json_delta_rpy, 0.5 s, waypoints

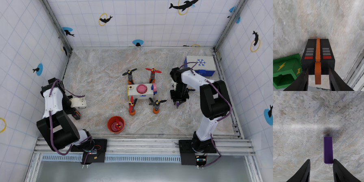R 252 -214 45, -22 -1 -98, 2 -100 0, 29. L 176 408 96, -1 2 -100, -96 -27 0, 27. Camera -172 14 950, 49 2 -87, 1 -100 -2

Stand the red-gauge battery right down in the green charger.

{"right": {"position": {"x": 5.0, "y": -0.6, "z": 31.0}, "rotation": {"roll": -0.3, "pitch": -0.3, "yaw": -0.1}, "grip": 0.33}, "left": {"rotation": {"roll": 0.0, "pitch": -0.1, "yaw": 0.0}, "grip": 0.30}}
